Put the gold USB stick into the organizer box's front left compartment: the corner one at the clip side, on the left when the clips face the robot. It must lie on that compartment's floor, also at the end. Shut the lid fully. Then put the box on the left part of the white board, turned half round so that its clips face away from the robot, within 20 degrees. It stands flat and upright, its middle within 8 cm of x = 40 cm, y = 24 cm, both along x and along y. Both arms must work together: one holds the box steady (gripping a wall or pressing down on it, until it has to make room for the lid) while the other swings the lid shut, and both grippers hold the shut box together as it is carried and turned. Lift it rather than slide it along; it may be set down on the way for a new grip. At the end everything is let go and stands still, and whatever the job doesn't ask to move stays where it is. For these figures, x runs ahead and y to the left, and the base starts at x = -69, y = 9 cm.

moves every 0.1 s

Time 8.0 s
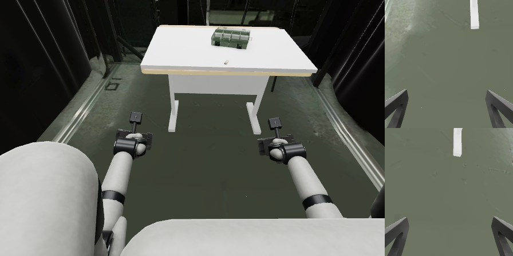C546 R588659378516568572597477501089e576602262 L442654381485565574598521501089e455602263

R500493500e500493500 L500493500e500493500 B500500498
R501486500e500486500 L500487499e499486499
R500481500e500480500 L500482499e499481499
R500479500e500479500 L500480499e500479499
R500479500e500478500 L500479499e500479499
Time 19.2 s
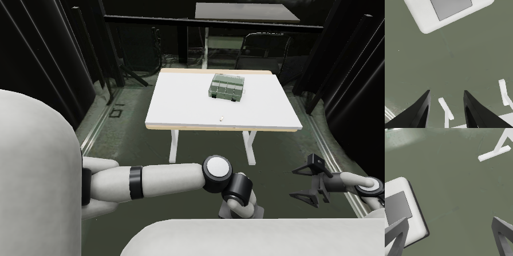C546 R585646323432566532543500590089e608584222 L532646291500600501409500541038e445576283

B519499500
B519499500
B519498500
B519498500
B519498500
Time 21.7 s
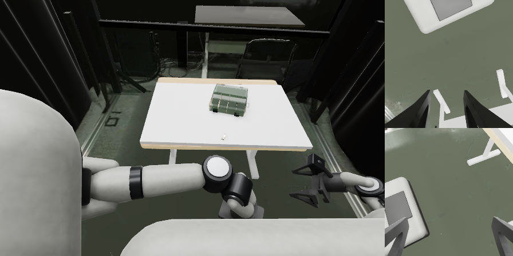C546 R585646323432566532543500590089e608584222 L532646291500600501409500541038e445576283

B520498500
B519498500
B519498500
B519498500
B519498500
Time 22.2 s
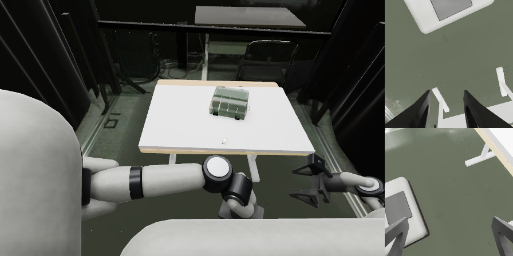C546 R585646323432566532543500591089e608584222 L532646291500600501409500541038e445576283

B519498500
B519498500
B519498500
B519498500
B519498500
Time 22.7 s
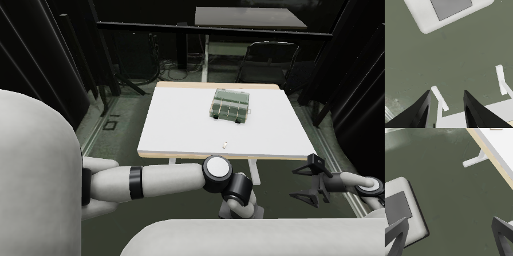C546 R585646323432566532543500591089e608584222 L532646291500600501409500541038e445576283

B519498500
B519498500
B519499500
B520499500
B520498500
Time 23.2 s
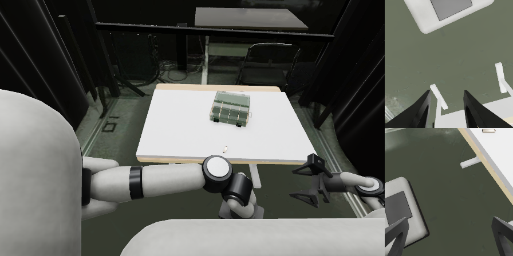C546 R585646323432566532543500591089e608584222 L532646291500600501409500541038e445576283

B520498500
B519498500
B519498500
B519498500
B519498500
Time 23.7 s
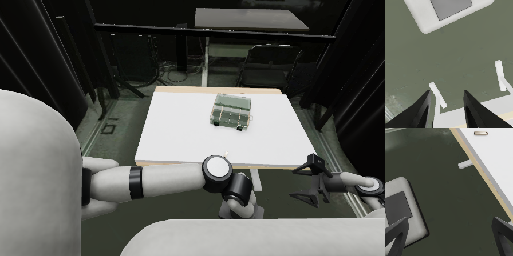C546 R585646323432566532543500591089e608584222 L532646291500600501409500541038e445576283

B519498500
B519498500
B519498500
B519498500
B519498500
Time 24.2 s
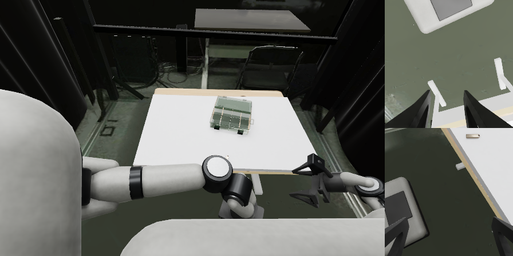C546 R585646323432566532543500591089e608584222 L532646291500600501409500541038e445576283

B519498500
B519498500
B519498500
B519498500
B520498500
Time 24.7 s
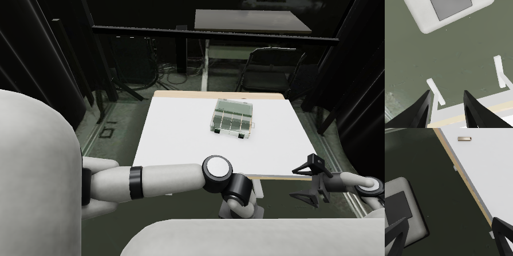C546 R585646323432566532543500591089e608584222 L532646291500600501409500541038e445576283

B520499500
B520499500
B519498500
B519498500
B519498500
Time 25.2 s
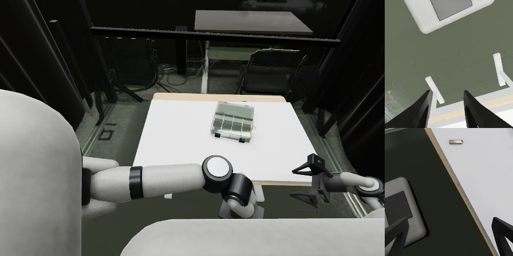C546 R585646323432566532543500591089e608584222 L532646291500600501409500541038e445576283

B519498500
B519498500
B519498500
B519498500
B519498500
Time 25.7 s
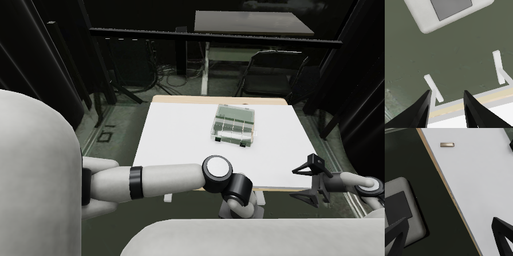C546 R585646323432566532543500591089e608584222 L532646291500600501409500541038e445576283

B519498500
B519498500
B519498500
B519498500
B519498500
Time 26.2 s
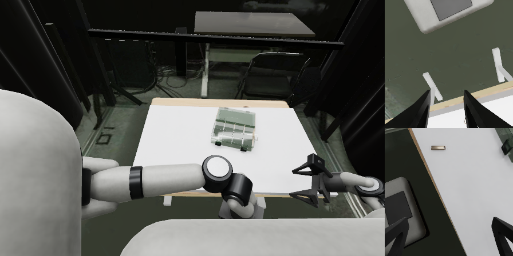C546 R585646323432566532543500591089e608584222 L532646291500600501409500541038e445576283

B520498500
B520498500
B520498500
B519499500
B519499500
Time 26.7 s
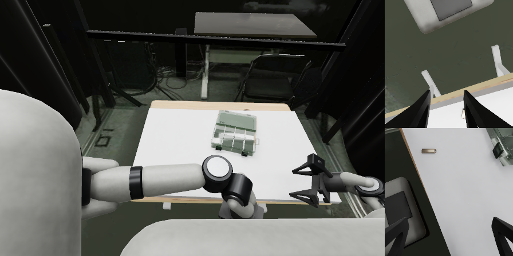C546 R585646323432566532543500591089e608584222 L532646291500600501409500541038e445576283

B519498500
B519498500
B519498500
B519498500
B519498500
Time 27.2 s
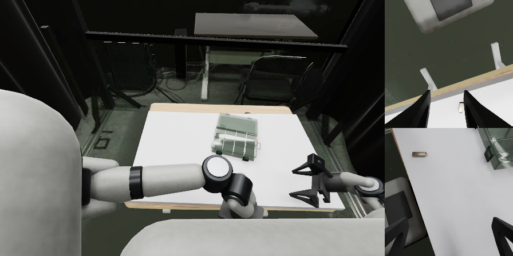C546 R585646323432566532543500591089e608584222 L532646291500600501409500541038e445576283

B519498500
B520498500
B520498500
B520498500
B519498500
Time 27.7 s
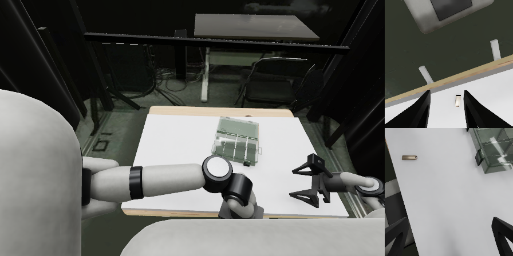C546 R585646323432566532543500591089e608584222 L532646291500600501409500541038e445576283

B519498500
B519498500
B519498500
B519498500
B519498500
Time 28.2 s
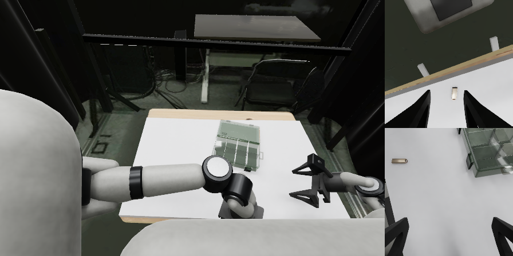C546 R585646323432566532543500591089e608584222 L532646291500600501409500541038e445576283

B519498500
B519499500
B519499500
B519498500
B519498500
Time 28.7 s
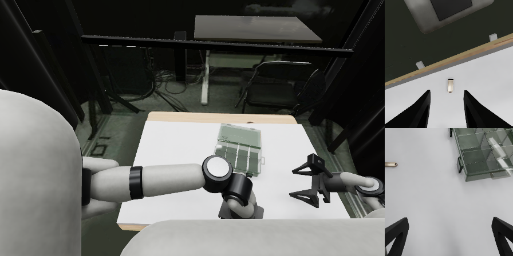C546 R585646323432566532543500591089e608584222 L532646291500600501409500541038e445576283

B519498500
B520498500
B520498500
B520498500
B519498500
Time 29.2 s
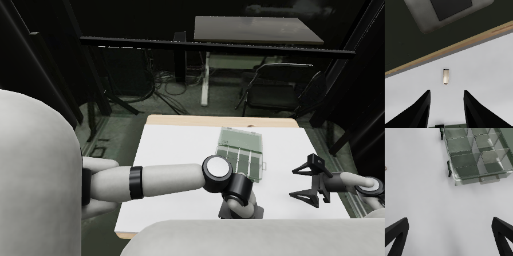C546 R585646323432566532543500591089e608584222 L532646291500600501409500541038e445576283

B519498500
B519498500
B519498500
B519498500
B519498500
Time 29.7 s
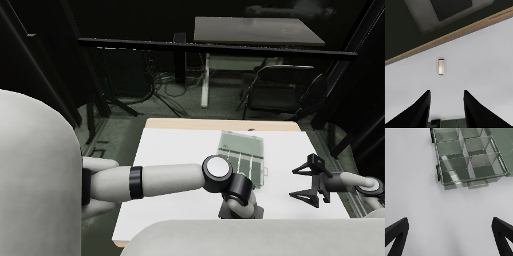C546 R585646323432566532543500591089e608584222 L532646291500600501409500541038e445576283

B519498500
B519498500
B519498500
B519498500
B514499500
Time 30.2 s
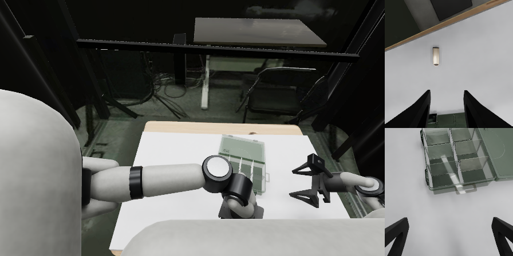C546 R585646323432566532543500591089e608584221 L532646291500600501409500541038e445576283

B509499500
B505499500
hold
hold
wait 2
L502508497
